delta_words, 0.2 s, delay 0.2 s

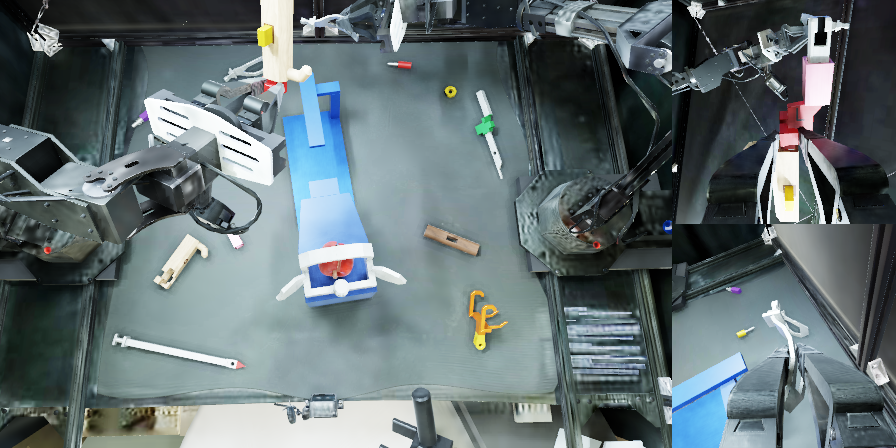R 15 627 524, -93 33 18, 26 22 94, 4. L -72 424 264, 47 47 75, -88 17 44, 14. Camera 812, 1 97 25, 100 -1 0

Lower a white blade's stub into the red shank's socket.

R left 7 up 127 near 32 tipnear 22 cw 6 tipleft 19 close 4 L left 35 down 20 away 30 tipnear 20 ccw 21 tipright 17 close 14
